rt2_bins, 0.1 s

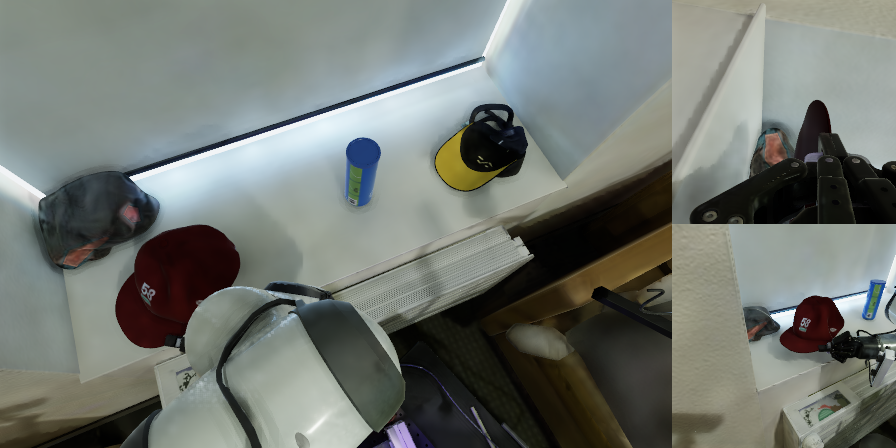R 511 120 91, 76 65 -5, -5 14 99, 1. Camera 229 -63 914, 29 -25 -92, -65 -76 0

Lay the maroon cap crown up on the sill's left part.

0 128 136 117 131 127 130 255
